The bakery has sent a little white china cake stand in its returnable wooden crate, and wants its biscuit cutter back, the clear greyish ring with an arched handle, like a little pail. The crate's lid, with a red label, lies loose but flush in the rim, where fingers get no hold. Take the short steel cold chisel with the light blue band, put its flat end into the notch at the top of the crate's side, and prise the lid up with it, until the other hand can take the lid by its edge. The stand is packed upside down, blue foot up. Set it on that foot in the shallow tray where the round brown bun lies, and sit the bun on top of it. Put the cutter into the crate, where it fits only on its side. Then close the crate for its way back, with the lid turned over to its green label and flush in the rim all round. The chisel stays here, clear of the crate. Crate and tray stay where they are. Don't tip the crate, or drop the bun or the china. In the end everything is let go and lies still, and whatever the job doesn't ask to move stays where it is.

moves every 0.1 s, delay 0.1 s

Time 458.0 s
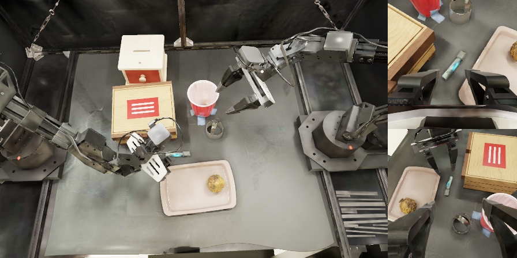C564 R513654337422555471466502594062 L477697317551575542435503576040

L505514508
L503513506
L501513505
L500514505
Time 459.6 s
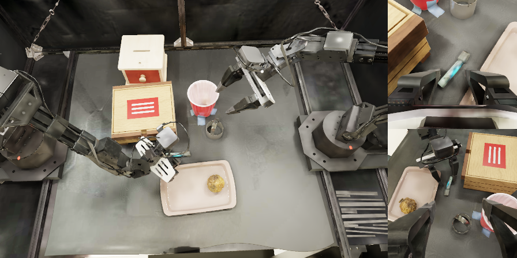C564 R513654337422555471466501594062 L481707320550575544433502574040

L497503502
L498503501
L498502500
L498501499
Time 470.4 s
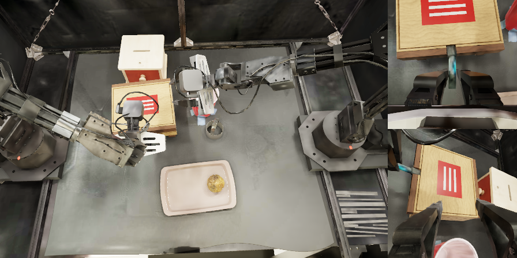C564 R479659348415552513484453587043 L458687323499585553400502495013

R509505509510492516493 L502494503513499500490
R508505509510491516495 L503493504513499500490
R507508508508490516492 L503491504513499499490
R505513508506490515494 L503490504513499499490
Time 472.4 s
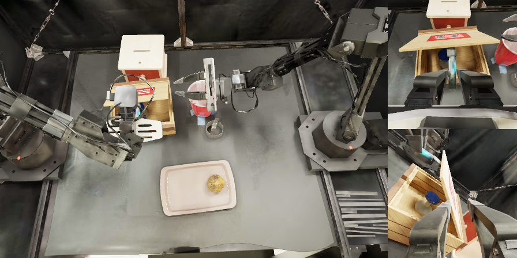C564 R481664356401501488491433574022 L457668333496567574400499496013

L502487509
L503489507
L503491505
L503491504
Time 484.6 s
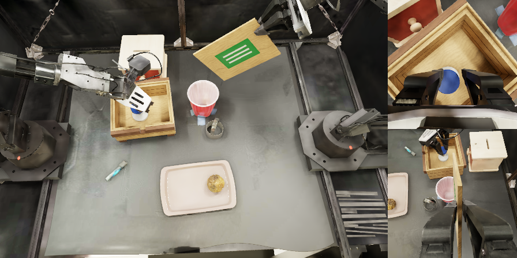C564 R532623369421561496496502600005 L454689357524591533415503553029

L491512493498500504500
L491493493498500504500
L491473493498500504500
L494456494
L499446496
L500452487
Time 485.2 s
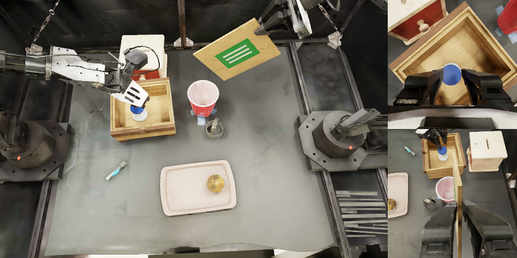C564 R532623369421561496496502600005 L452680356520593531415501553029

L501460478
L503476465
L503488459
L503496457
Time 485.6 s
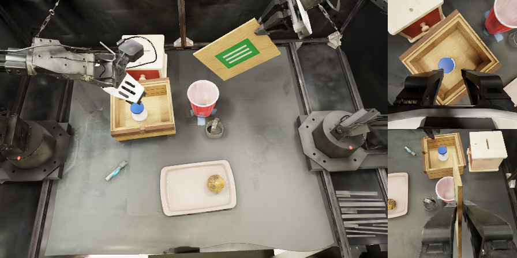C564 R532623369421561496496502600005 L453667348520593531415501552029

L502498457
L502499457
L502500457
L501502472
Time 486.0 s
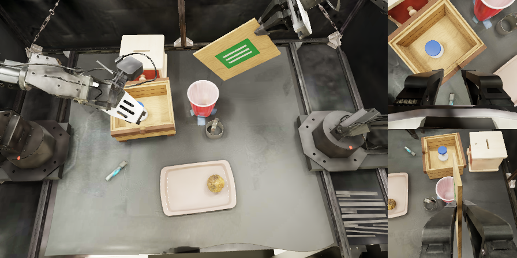C564 R532623369421561496496502600005 L454666333521593530415502552029

L501503472
L502503467
L502503459
L502513461
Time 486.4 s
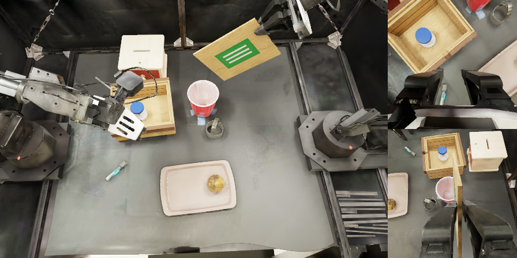C564 R532623369421561496496502600005 L455666322521593530415502552029

L501524466
L501521479
L498529490
L496538498
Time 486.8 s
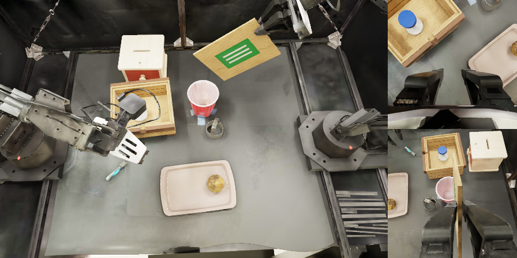C564 R532623369421561496496502600005 L457671312522593530415503553029

L495546501
L494547502
L494548503
L493544503
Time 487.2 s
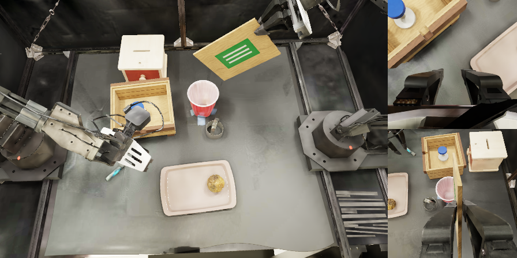C564 R532623369421561496496502600005 L458685311522593529415504553029

L493537504
L493531504
L492521504
L492513504
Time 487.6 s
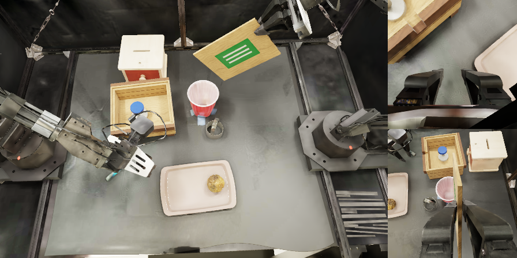C564 R532623369421561496496502600005 L458695311523593529416504554029

L492508504501499502534
L492506504501499502534
L491506503501499502521
L492506504
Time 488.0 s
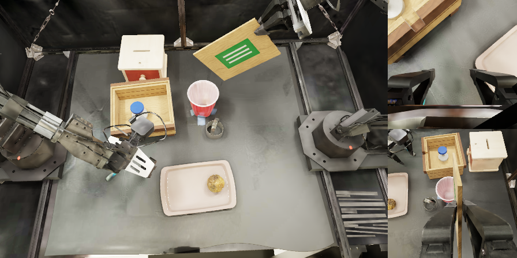C564 R532623369421561496496502600005 L458696311522593529416503554060

L494504503
L497503501
L498502501
L499484498
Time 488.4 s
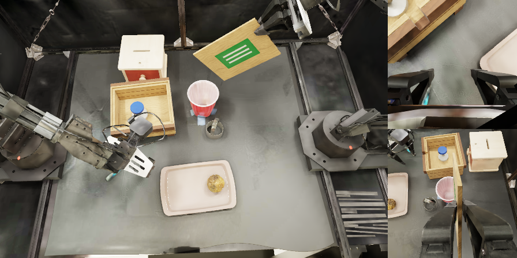C564 R532623369421561496496502600005 L456698312521593530415502553062

L500467495
L514459493502500498500
L527460493504500495500
L537471495506500494495
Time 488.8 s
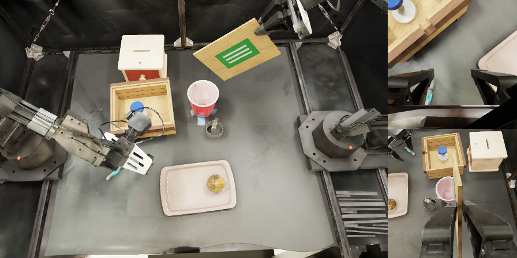C564 R532623369421561496496502600005 L457690312519592533414500551062

L542481499507499494495
L544487501508499494500
L545488503508498493495
L546489505509498493495
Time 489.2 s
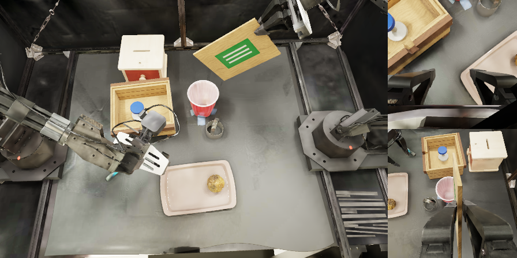C564 R532623369421561496496502600005 L470685313523588542414499550056

L545489506509498493500
L545489508510497493495
L546489510511497492495
L545490511511497491500
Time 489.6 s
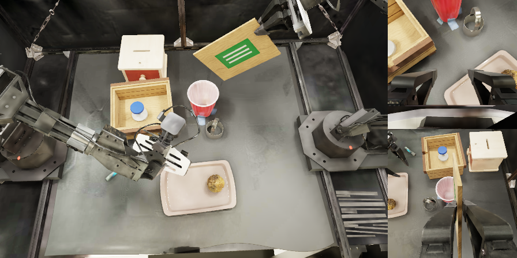C564 R532623369421561496496502600005 L484683316527581553412498548050

L543490514512497491494
L543491517513497490494
L538491516512497491500
L535492518512497491488
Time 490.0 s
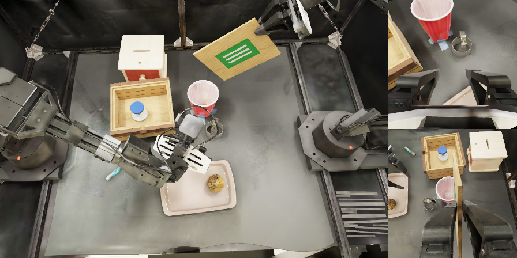C564 R532623369421561496496502600005 L497684321530569566410498544043

L531492518512497491489
L527493518511497491494
L520491512507498493500
L515491511506499494500
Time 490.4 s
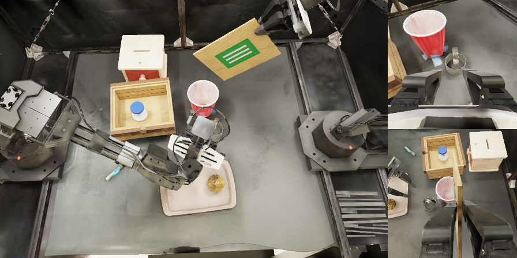C564 R532623369421561496496502600005 L506685328532557576409498540032

L513491510506499493500
L512492510505499494500
L511491508505499494500
L510490507504499495500
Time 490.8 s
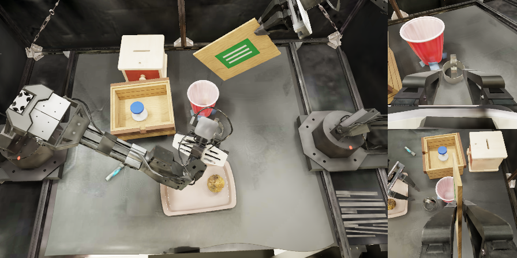C564 R532623369421561496496502600005 L508687332533550580408498539032

L510490507504499495500
L509490506503499495500
L509490506503499495500
L508489505502499495500
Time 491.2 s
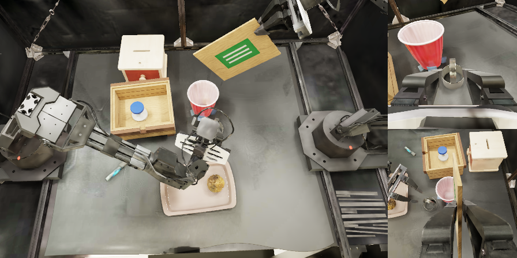C564 R532623369421561496496502600005 L510687334533546583407499538032

L507488503501499496500
L506488501501500497500
L505488500500500497500
L505488499500500497500
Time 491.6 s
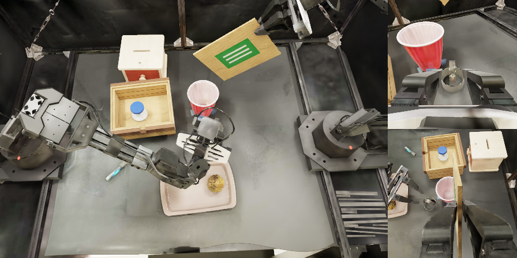C564 R532623369421561496496502600005 L511688335533544584407499537032

L505487499500500497500
L504490499
L502492500
L501493500
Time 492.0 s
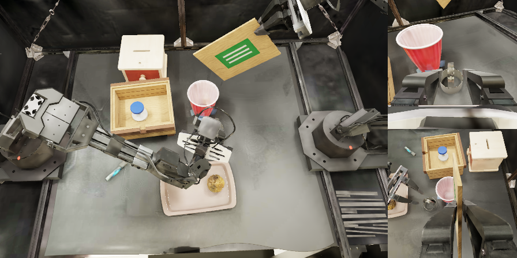C564 R532623369421561496496502600005 L512686335534543584407500537032

L501494500
L501495500
L500496500
L500496500
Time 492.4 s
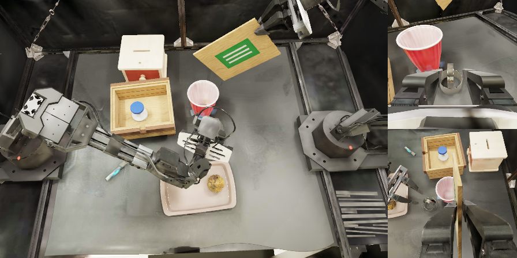C564 R532623369421561496496502600005 L512686335534543584407501537032

L500498500
hold
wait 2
L494480496495501502500
L489458493491502505500
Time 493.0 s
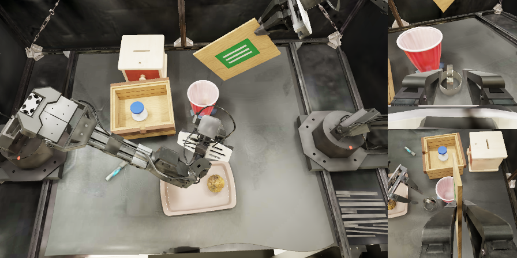C564 R532623369421561496496502600005 L512684335534544583407501537032

L477448495488503507507
L466452498487504508507
L462467504487503507508
L461480508489502507505
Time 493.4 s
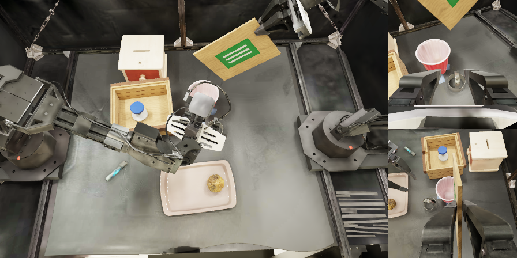C564 R532623369421561496496502600005 L504665333535556575409501541039

L462489510490502507500
L461495512491503507505
L460499513491503507500
L460502514491503507500
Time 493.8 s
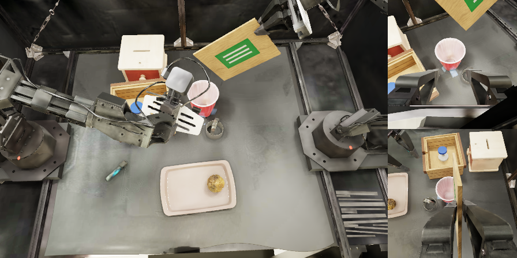C564 R532623369421561496496502600005 L491657337534567566410502544046

L474506509494501506500
L474510509494501506500
L469515510493503507500
L463515515492503507500
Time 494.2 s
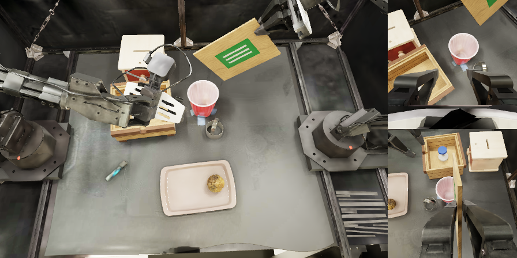C564 R532623369421561496496502600005 L480656341532574560411502545047

L474514511494502506500
L475518510494501506508
L471524510493503507508
L465526514491503508500
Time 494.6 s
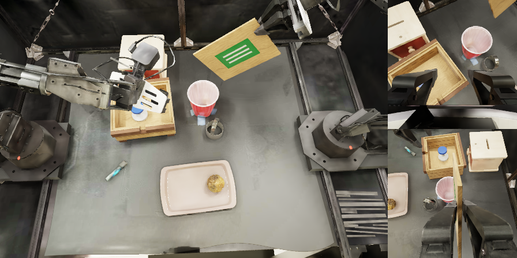C564 R532623369421561496496502600005 L469657345531579553412502548052

L476521510494501506500
L478527509493501506508
L477535508492503508508
L472539513490503509505
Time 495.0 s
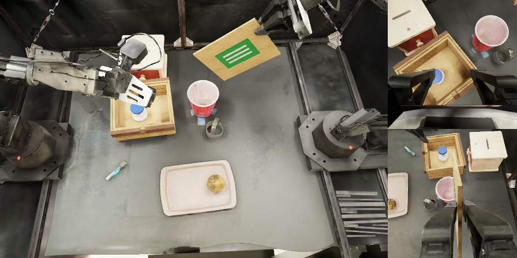C564 R532623369421561496496502600005 L460662349529584545413503550060

L476544512490502508500
L482548509490502508500
L486548506491502507500
L491546503493501506500
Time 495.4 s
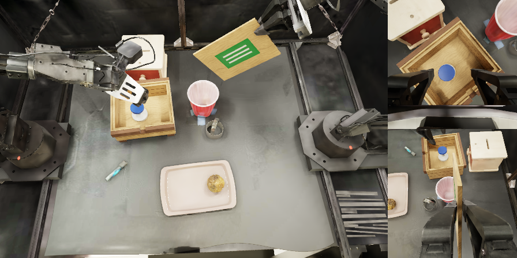C564 R532623369421561496496502600005 L453672354525590536415503552062

L495542500496501505500
L497538497498501505500
L496534497498501505500
L496526498498500505500
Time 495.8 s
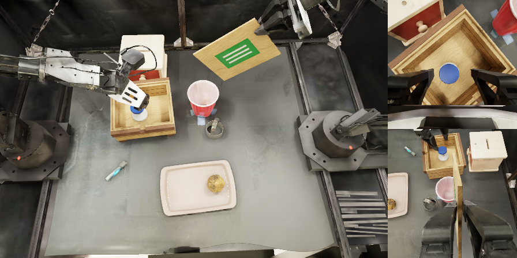C564 R532623369421561496496502600005 L452681355524591532415504553062

L496524498498500504500
L496524498499500504500
L496524498499500504500
L495524498498500504500
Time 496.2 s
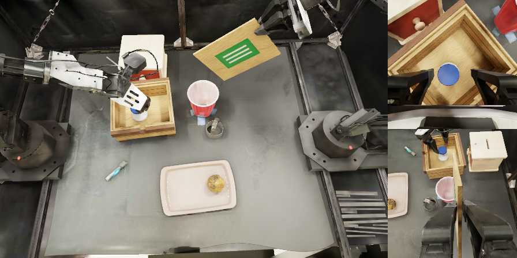C564 R532623369421561496496502600005 L452685355525591532416504553062

L495525497498500504500
L495524498498499504500
L494522498499499505500
L494519498499499505500
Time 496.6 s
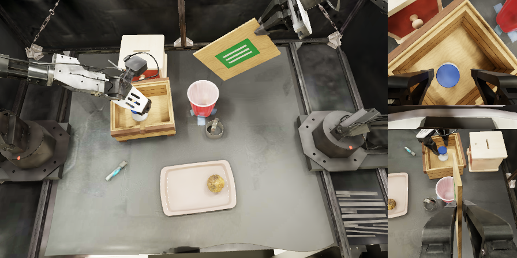C564 R532623369421561496496502600005 L453688355525591532415504553062

L495516497499500504500
L495515497498500504500
L495515496498500504500
L495515497498500504500
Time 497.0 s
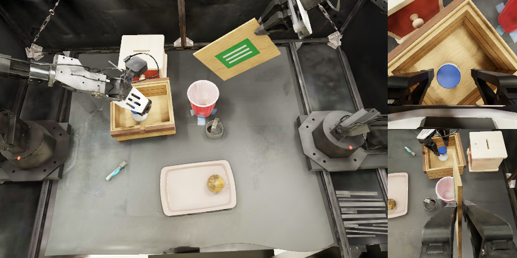C564 R532623369421561496496502600005 L452689355524592532415503553062

L496511497499500503500
L497508498
L499503499
hold
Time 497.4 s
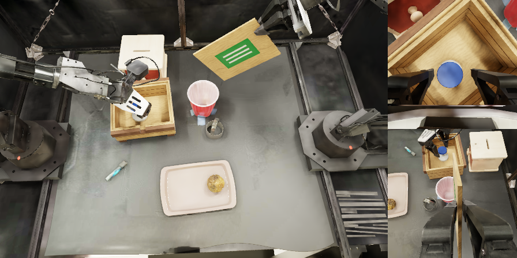C564 R532623369421561496496502600005 L451692354521593531415502553062

hold
hold
L500500500500500500466
L500500500500500500466
L500500500500500500479
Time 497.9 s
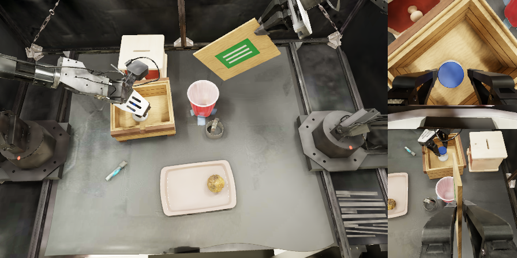C564 R532623369421561496496502600005 L451692354521593531415501553046

L500500500500500500486
L500500500500500500486
L500500500500500500486
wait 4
L499489500
L499477500
L501460500
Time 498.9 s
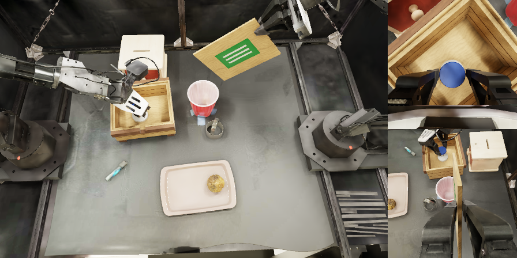C564 R532623369421561496496502600005 L450691354519593531415500552044

L506446501
L507442498500501497490
L506444495
L507457480
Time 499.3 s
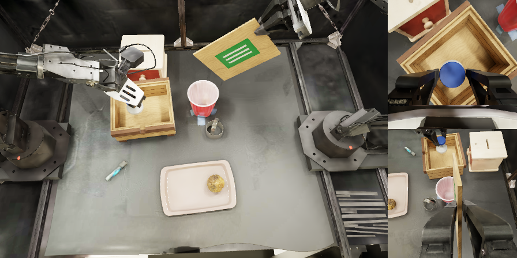C564 R532623369421561496496502600005 L449676354518593531415499552044

L508469469
L508480471
L508486470
L508489467
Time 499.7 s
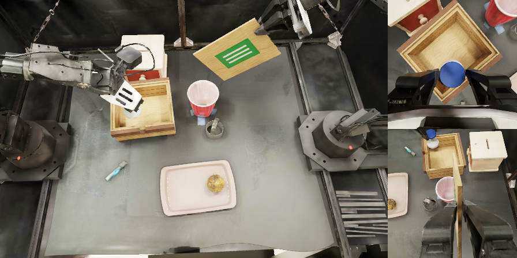C564 R532623369421561496496502600005 L451669345518593530415500553044

L508490462
L508492460
L508493459
L508494460
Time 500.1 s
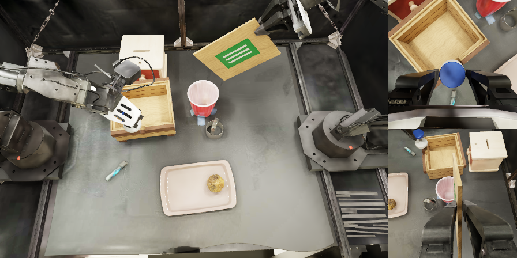C564 R532623369421561496496502600005 L452668332519593531415500552044

L508496459
L508499459
L507499465
L506511474
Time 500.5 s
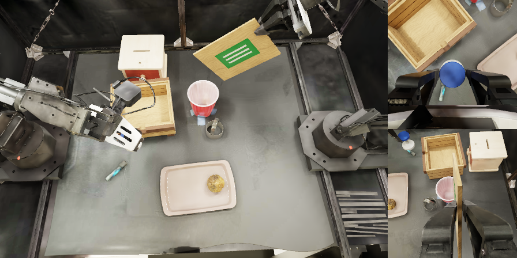C564 R532623369421561496496502600005 L453668317519593531415500553044

L507523482
L505522488
L502527495
L501533500
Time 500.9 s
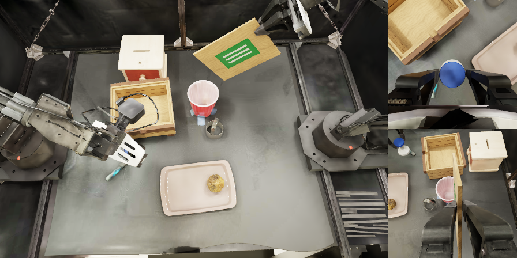C564 R532623369421561496496502600005 L455675311520593530415501553044

L501537501
L501525501
L500520502
L500518502
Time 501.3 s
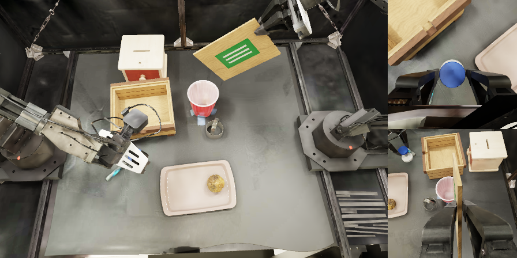C564 R532623369421561496496502600005 L455686311521593530415502553044

L500519502
L500516502
L501513502
L501509502
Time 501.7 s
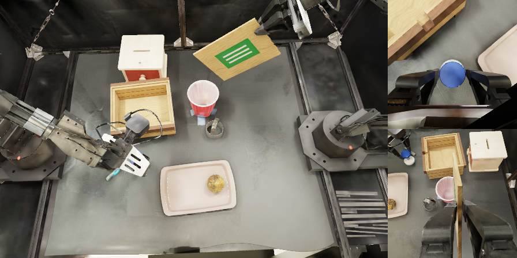C564 R532623369421561496496502600005 L455692311521593530416502554044

L500508502
L501507502
L500508503
L500508503
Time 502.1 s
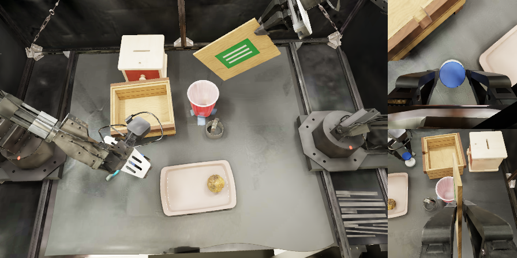C564 R532623369421561496496502600005 L455695311521593530416502554044

L500506503
L500503503
L501501502
L501500502
